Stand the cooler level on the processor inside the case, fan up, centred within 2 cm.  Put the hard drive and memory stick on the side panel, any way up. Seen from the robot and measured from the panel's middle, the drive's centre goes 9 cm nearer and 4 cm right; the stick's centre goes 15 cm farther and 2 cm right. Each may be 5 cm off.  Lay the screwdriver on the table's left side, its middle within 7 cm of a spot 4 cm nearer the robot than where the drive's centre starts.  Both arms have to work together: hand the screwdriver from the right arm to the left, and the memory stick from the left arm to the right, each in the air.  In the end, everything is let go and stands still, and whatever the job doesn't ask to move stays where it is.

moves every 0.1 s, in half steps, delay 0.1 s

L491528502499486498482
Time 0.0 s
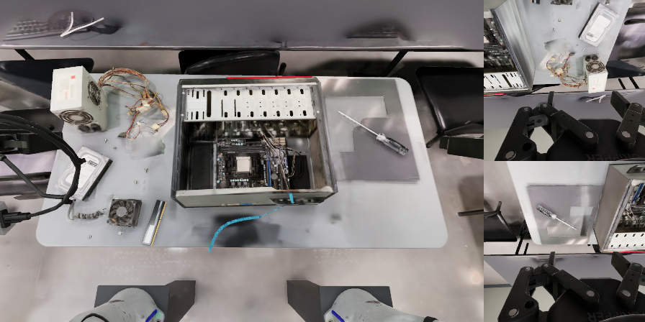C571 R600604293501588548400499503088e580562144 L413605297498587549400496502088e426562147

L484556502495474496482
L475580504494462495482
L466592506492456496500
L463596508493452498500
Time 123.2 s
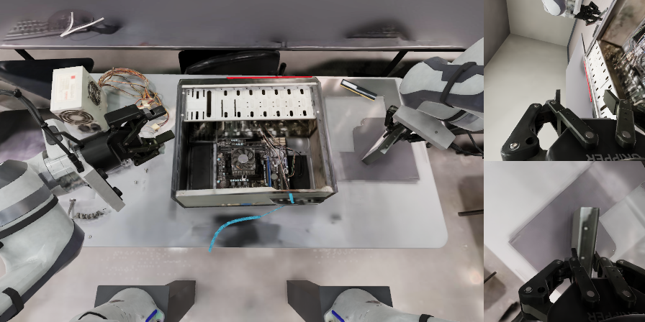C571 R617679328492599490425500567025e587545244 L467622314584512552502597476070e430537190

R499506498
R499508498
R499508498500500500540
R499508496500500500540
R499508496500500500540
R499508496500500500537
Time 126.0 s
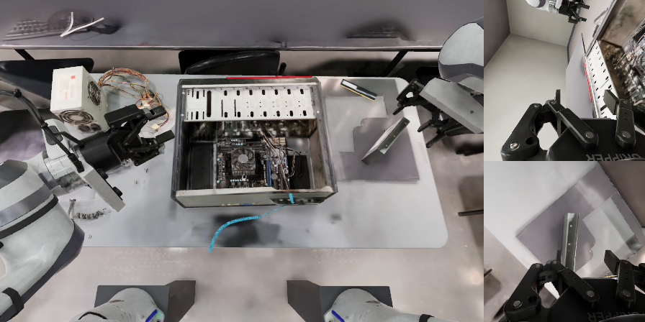C571 R615655329487599493424494565070e588539230 L467622314584512552502597476070e430537190

R517490487493504491500
R517490487493504491500
R517490487493504491500
R517490487493504491500
R514490489494504492500
R508490494495502494500
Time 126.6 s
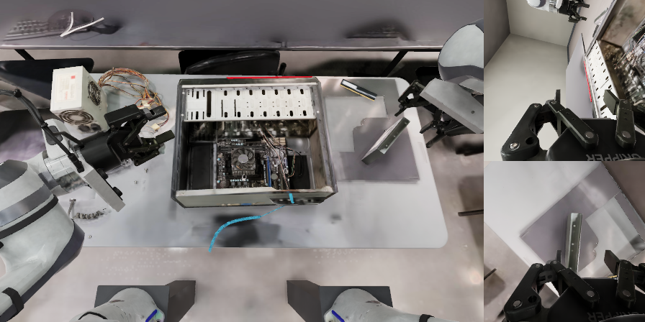C571 R617655328490599491425498566070e588539230 L467622314584512552502597476070e430537190

R500492497
R497494500
R497496500
R497496500
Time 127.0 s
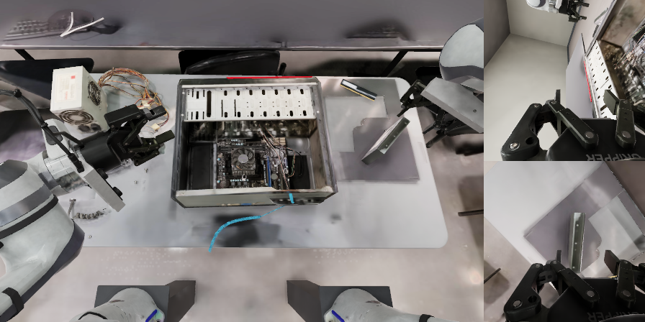C571 R617655327491599490425500566070e588539230 L467622314584512552502597476070e430537190

R497496500
R497496500
R497496500
R497496500
R497496500
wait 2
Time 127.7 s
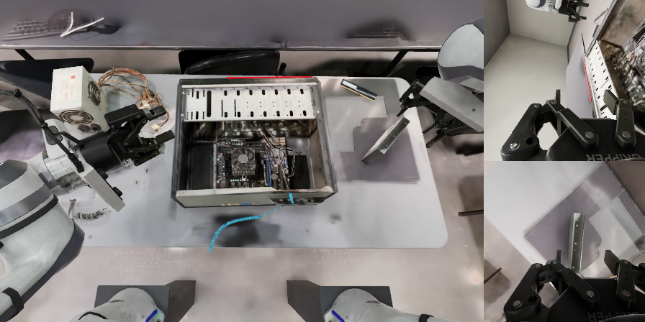C571 R617654327492599490425501566070e588539230 L467622314584512552502597476070e430537190

hold
hold
hold
hold
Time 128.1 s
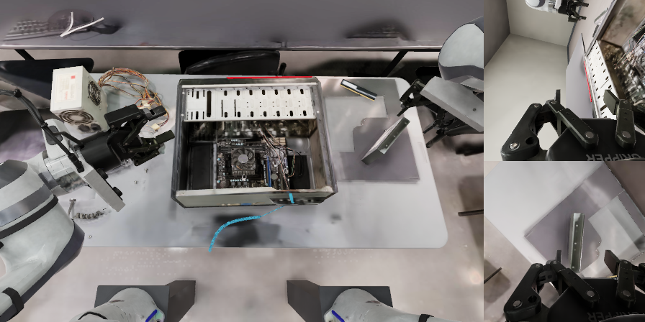C571 R617654327492599490425500566070e588539230 L467622314584512552502597476070e430537190

hold
hold
hold
hold
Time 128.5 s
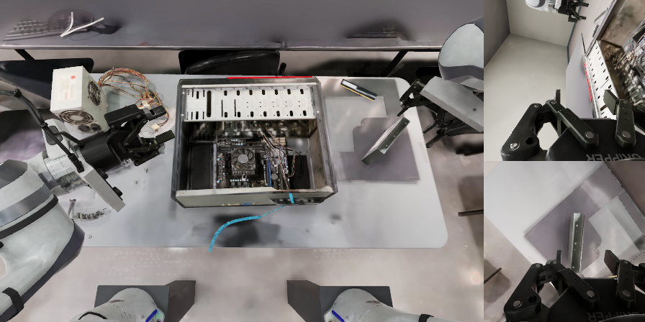C571 R617654327492599490425500566070e588539230 L467622314584512552502597476070e430537190

hold
hold
hold
hold
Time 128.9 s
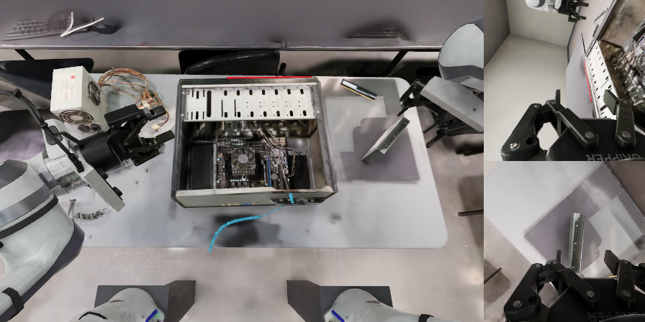C571 R617654327492599490425500566070e588539230 L467622314584512552502597476070e430537190

hold
hold
hold
hold
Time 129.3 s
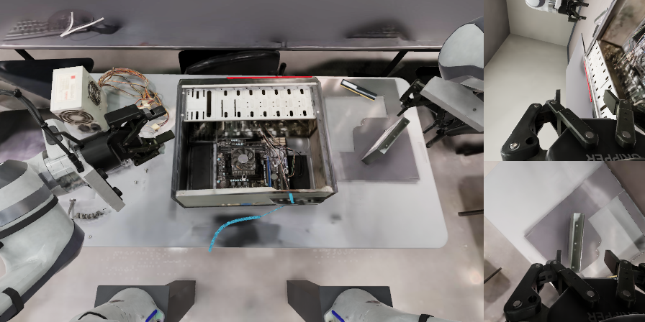C571 R617654327492599490425500566070e588539230 L467622314584512552502597476070e430537190

done
